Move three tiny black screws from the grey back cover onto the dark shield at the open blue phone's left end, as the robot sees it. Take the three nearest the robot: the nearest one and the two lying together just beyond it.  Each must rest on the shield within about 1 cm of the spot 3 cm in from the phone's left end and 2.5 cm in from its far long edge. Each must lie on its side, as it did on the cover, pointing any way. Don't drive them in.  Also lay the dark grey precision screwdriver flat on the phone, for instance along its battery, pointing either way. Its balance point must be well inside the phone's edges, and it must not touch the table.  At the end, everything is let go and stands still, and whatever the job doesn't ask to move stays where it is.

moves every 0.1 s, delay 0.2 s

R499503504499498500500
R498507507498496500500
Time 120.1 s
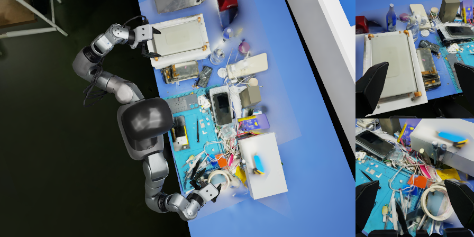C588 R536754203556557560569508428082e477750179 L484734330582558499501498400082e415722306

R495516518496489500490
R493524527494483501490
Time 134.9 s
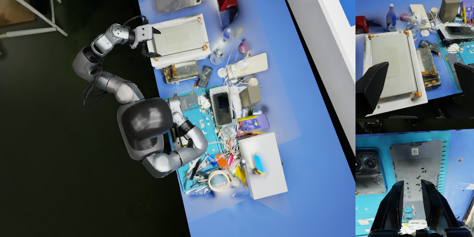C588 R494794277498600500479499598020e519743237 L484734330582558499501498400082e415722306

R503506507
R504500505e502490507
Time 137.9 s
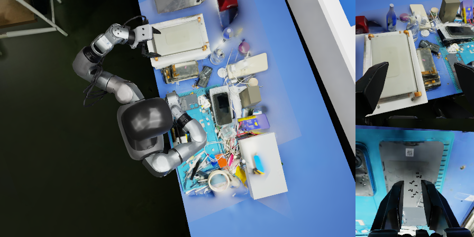C588 R494798279500600498476502597020e518740242 L484734330582558499501498400082e415722306

R500503505e499491508
R501503502
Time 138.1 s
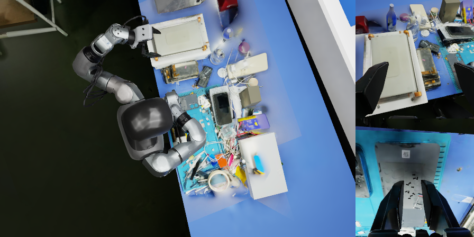C588 R494799280500600499474501597020e518739243 L484734330582558499501498400082e415722306

hold
hold
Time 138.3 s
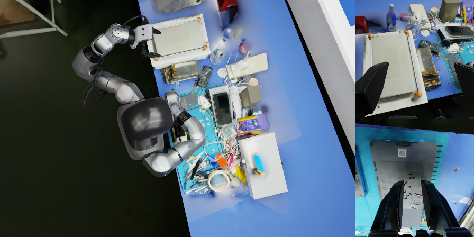C588 R494799280500600498473502596020e517738244 L484734330582558499501498400082e415722306

R501499502
R501499502
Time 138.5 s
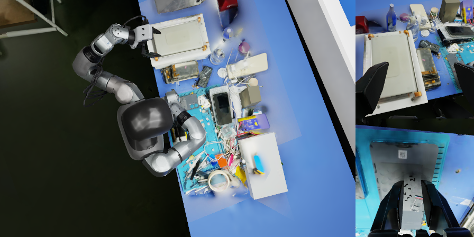C588 R494800280500600498474502596020e517738244 L484734330582558499501498400082e415722306

R501499501
hold
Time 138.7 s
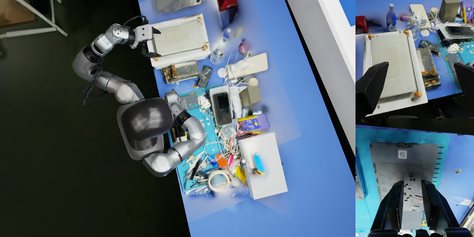C588 R494800281500600498474502596020e517738244 L484734330582558499501498400082e415722306

hold
hold
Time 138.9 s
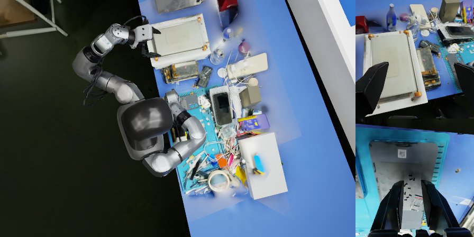C588 R494800281500600498473502596020e517738244 L484734330582558499501498400082e415722306

R499501500
R498504500
R499505500
R499505499
R501505499
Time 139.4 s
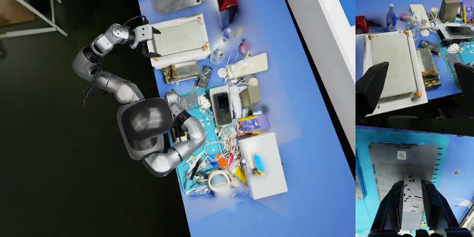C588 R493800281499600498473501596020e517738244 L484734330582558499501498400082e415722306

R500505500
R500504500e499497503
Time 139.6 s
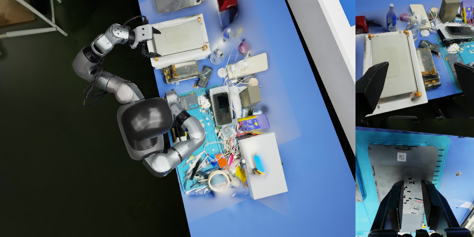C588 R493801280499600498473502596020e517739244 L484734330582558499501498400082e415722306

R501503500e499497503
R500503499
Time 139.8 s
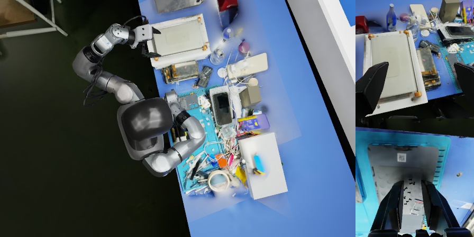C588 R493801281500600498473502596020e517738245 L484734330582558499501498400082e415722306

R500503499
R500503499
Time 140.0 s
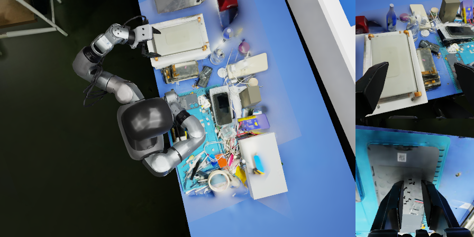C588 R493801281500600499472501596020e517738245 L484734330582558499501498400082e415722306

R501503499
R501503499
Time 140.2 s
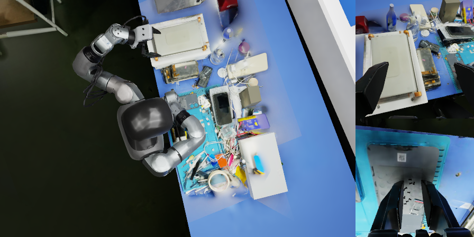C588 R493801281500600499472501596020e517738245 L484734330582558499501498400082e415722306

R500503499
R500502499
R501502499
R500502499500501500495
R500502499500501500495
R501502498499501500492
R501502498499501500493
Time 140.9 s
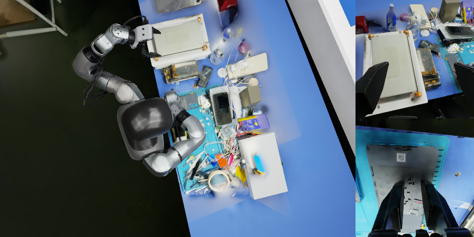C588 R493801281500600499473500596016e517738245 L484734330582558499501498400082e415722306

R500502498499501500494
R501502497499501499495
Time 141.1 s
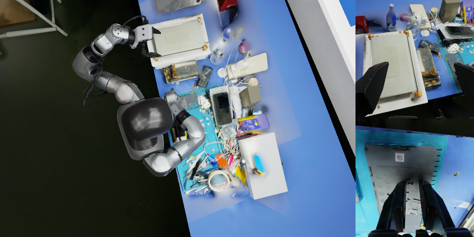C588 R493801282500600500473500596011e517738245 L484734330582558499501498400082e415722306

R501502497499501499495
R501502497498500500495
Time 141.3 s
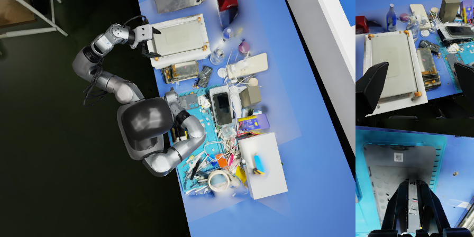C588 R493801282500600500473500596006e517738245 L484734330582558499501498400082e415722306

R501503497498500500495
R501502497498500500495
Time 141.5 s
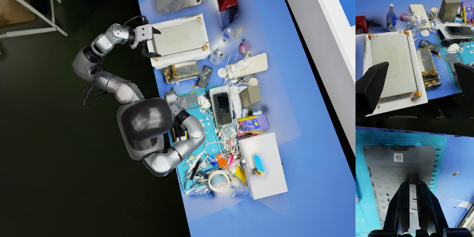C588 R493801282500600500473500596006e517738245 L484734330582558499501498400082e415722306

R501502497499501500506
R501502497
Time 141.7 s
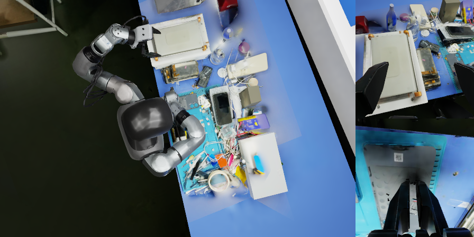C588 R493801282500600500473500596006e517738245 L484734330582558499501498400082e415722306

R500502498
R499502498
R499502498
R500502497
R500502497
R500502497
R499502498
R499502498
R500502498
R500502497
R500502498
R500502498
R500502498
R500502497
R500502497
R500502498
R499502498
R500502498
R501502498
R501502498
R500502498
R500502498
R500502498
R501497498
R501491497
R505483485
R511477475
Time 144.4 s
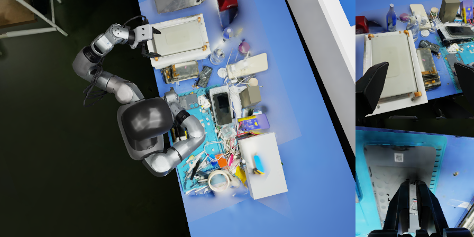C588 R493800281500600499472501596006e517737245 L484734330582558499501498400082e415722306

R516483461
R515491455
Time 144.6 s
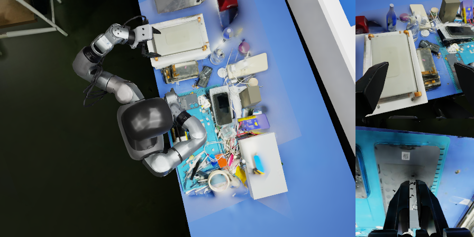C588 R496797277500600498474502597006e520735241 L484734330582558499501498400082e415722306

R516499454e519488461
R514503457e514488462
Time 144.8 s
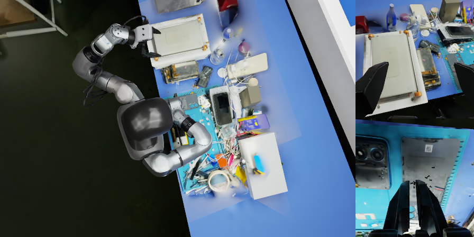C588 R499795269499600497475503597006e525733235 L484734330582558499501498400082e415722306

R508507473
R502511487
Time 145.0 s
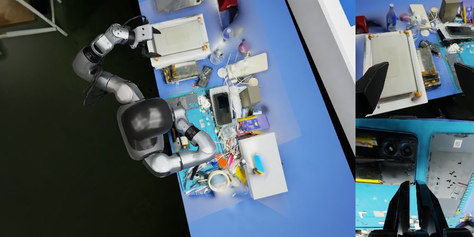C588 R502795261499600497476502597006e528731228 L484734330582558499501498400082e415722306

R499509497
R501506498
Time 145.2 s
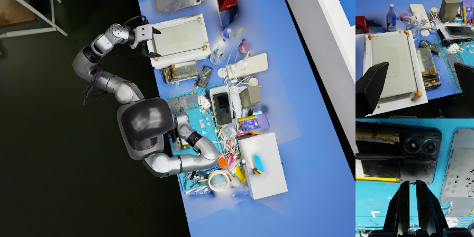C588 R503797258498600498474502597006e529731225 L484734330582558499501498400082e415722306

R501503499
hold
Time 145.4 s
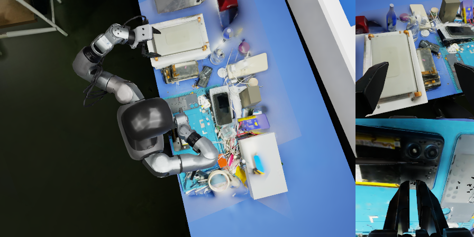C588 R503798258499600498474502597006e528731225 L484734330582558499501498400082e415722306

hold
hold
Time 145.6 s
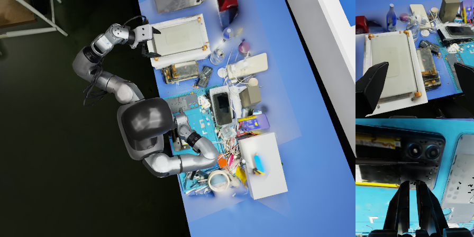C588 R503798257499600498474502597006e528731225 L484734330582558499501498400082e415722306

hold
R499501501
R498502501
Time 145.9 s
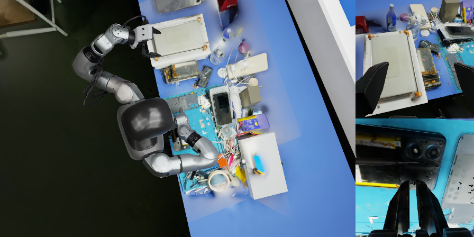C588 R503798257499600498474502596006e528731225 L484734330582558499501498400082e415722306

R496503502
R497503502
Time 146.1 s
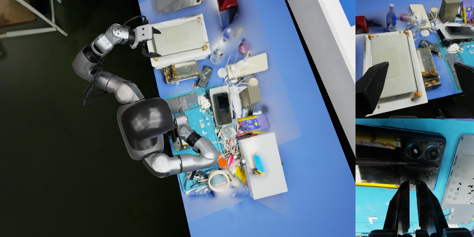C588 R502799258499600498473502596006e528732225 L484734330582558499501498400082e415722306

R498502502
R499502501
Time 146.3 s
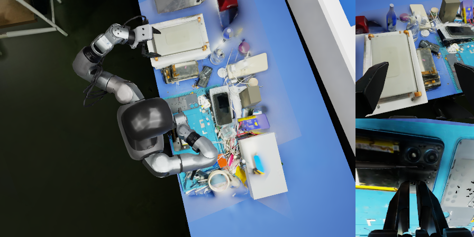C588 R501799258498600498473501596006e528732226 L484734330582558499501498400082e415722306

R500501500500500499514
R501500500500500499508
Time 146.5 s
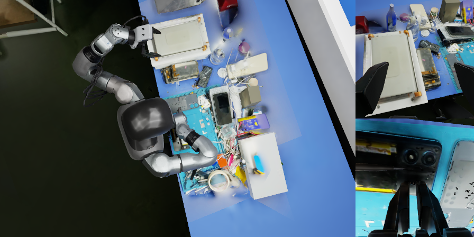C588 R501799258499600498473501596006e528733226 L484734330582558499501498400082e415722306

hold
hold
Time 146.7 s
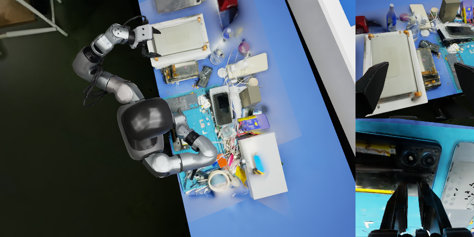C588 R501800258499600498473501596016e528733227 L484734330582558499501498400082e415722306

hold
hold
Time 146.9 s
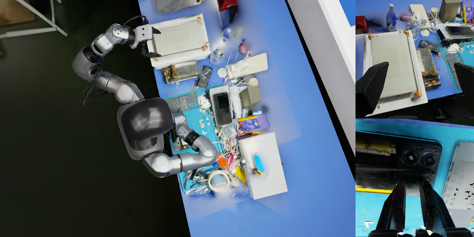C588 R501800258499600498473501596014e528733227 L484734330582558499501498400082e415722306

hold
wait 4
R500496500
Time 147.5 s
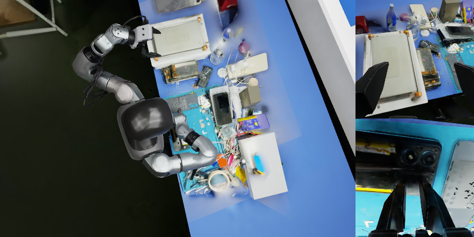C588 R501799258499600498473501596014e528733227 L484734330582558499501498400082e415722306

R500491500
R494487512
R489485523
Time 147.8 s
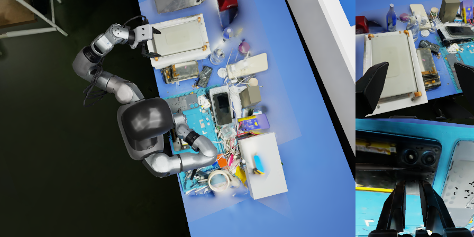C588 R501798259500600499472501596014e528732227 L484734330582558499501498400082e415722306

R485490534
R485495538
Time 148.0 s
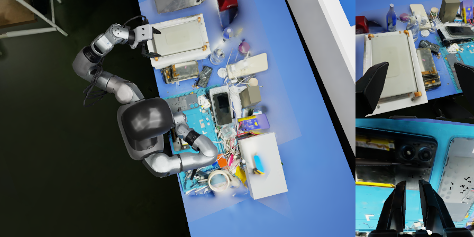C588 R499796262500600499470501596014e527732230 L484734330582558499501498400082e415722306

R486499540500503501500
R486501541500503501500
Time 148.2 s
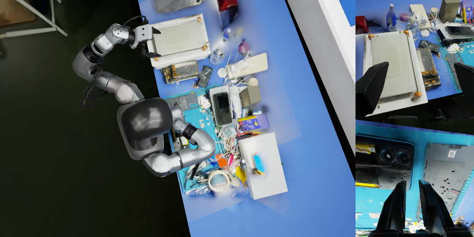C588 R496795269500600499470501595014e524733236 L484734330582558499501498400082e415722306

R492505530499503500500
R497510518499503500500
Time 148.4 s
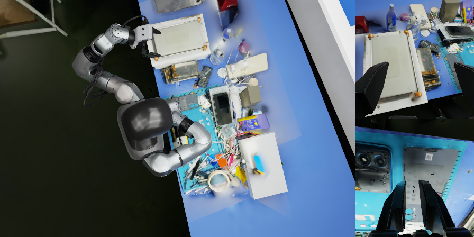C588 R494795275500600499472501596014e521734242 L484734330582558499501498400082e415722306

R499511507
R500511502
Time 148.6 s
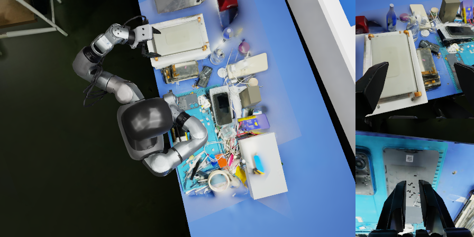C588 R492796280501600499472501596014e518735245 L484734330582558499501498400082e415722306

R500507501e499499503
R500504501e499497503
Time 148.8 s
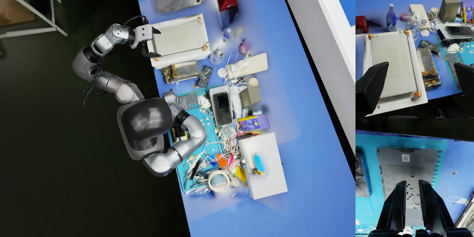C588 R493798280501600498473502596014e518735245 L484734330582558499501498400082e415722306

R499502500
R498501500
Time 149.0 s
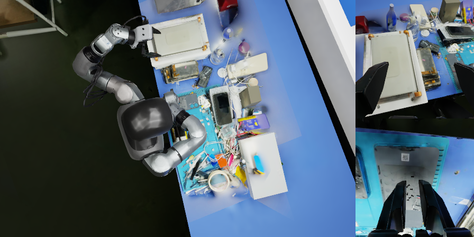C588 R493799280501600499473502596014e518735246 L484734330582558499501498400082e415722306

hold
hold
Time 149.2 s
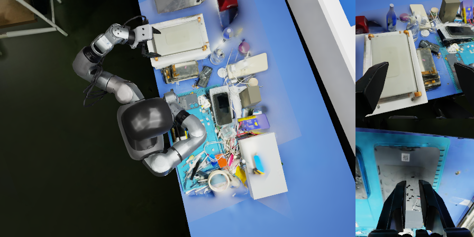C588 R493799280501600498473502596014e518735246 L484734330582558499501498400082e415722306

R498502500
R496503500
R497504499
R498504499
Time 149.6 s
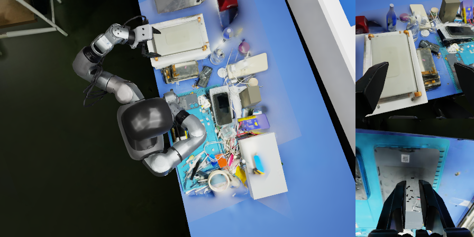C588 R492799280501600498473502596014e517735246 L484734330582558499501498400082e415722306

R499504500
R499504500
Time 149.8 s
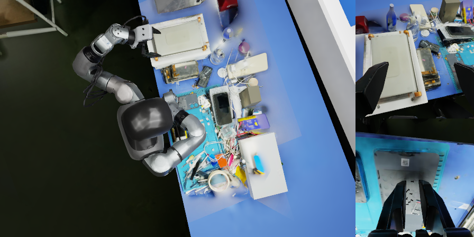C588 R491800279500600498472502596014e517735246 L484734330582558499501498400082e415722306

R499504500
R499503500
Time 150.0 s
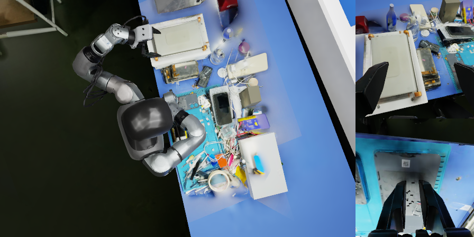C588 R492801279500600498473502596014e517736246 L484734330582558499501498400082e415722306

R499502501
hold
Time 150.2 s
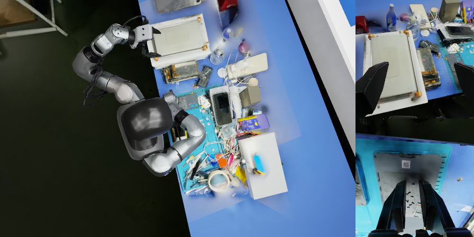C588 R492801279500600498473502596014e517736246 L484734330582558499501498400082e415722306

hold
hold
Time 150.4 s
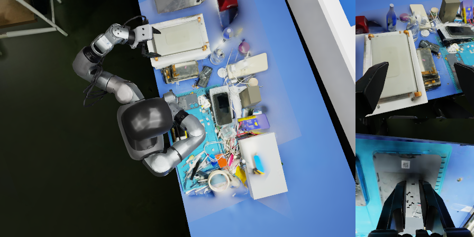C588 R492801279500600498473502596014e517736246 L484734330582558499501498400082e415722306

hold
R500501500500501500495
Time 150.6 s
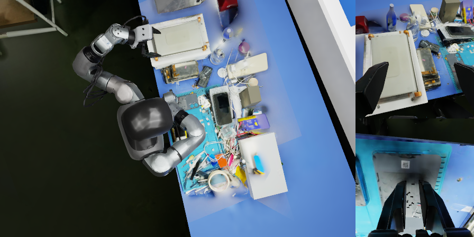C588 R492801279500600498473503596014e517736246 L484734330582558499501498400082e415722306

R500501500500501501495
R500501499500501500495
R499501499500500500495
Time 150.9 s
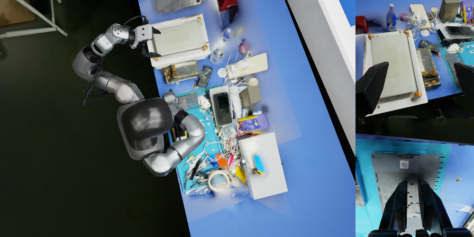C588 R491801280500600499473501596008e517736246 L484734330582558499501498400082e415722306

R499501498499500500495
R499501498
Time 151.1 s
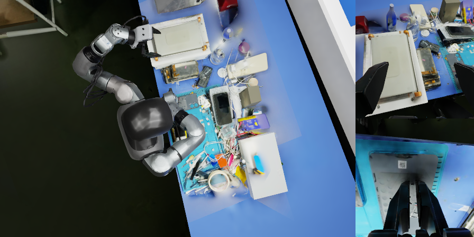C588 R491801280500600499473501596003e517736246 L484734330582558499501498400082e415722306

R500501498
R500501498
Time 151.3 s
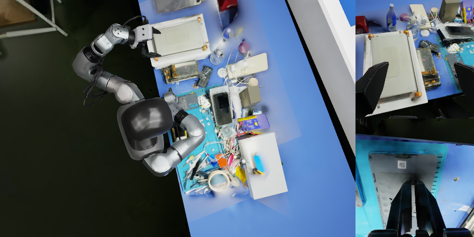C588 R491801280500600499473501596003e516736246 L484734330582558499501498400082e415722306

R500501498499501501506
R500501498
R499501498
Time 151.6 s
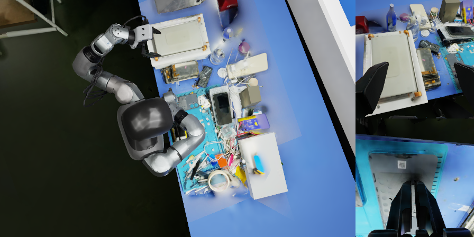C588 R491801280500600499474501596003e516736246 L484734330582558499501498400082e415722306

R498501498
R499501498
R498501498
R498501498
R498501498
R498501498
R498501498
R498496498
R499490499
R504483487
R510478477
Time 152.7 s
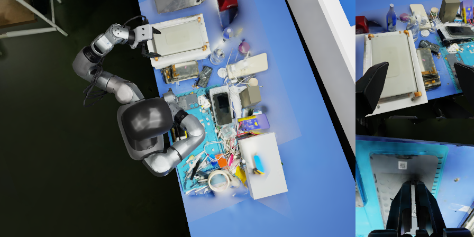C588 R491800280500600498472502596003e517735246 L484734330582558499501498400082e415722306

R514484462
R513491457
